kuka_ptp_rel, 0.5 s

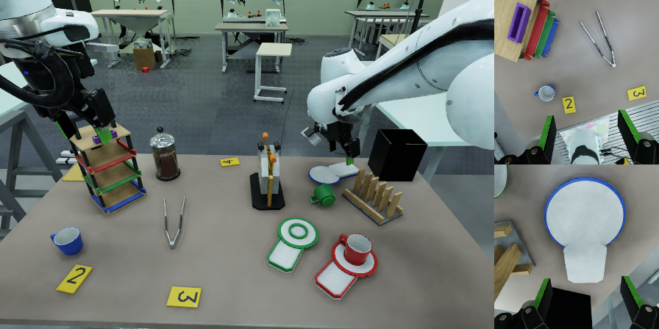R joints 25 28 -14 -95 -10 123 -92, 679 -300 69, 9 -23 -97, 92 39 -1, 85. L joints -33 -42 12 -137 10 106 -8, 365 302 308, 18 -5 -98, -25 -97 0, 76. Camera -94 1 563, 83 1 -57, 1 -100 1

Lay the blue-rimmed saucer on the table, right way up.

R: PTP_REL {A1 -1.03, A2 3.93, A3 0.39, A4 -1.73, A5 0.08, A6 5.68, A7 0.49}
R: GRIP(81.1)
L: GRIP(76.1)
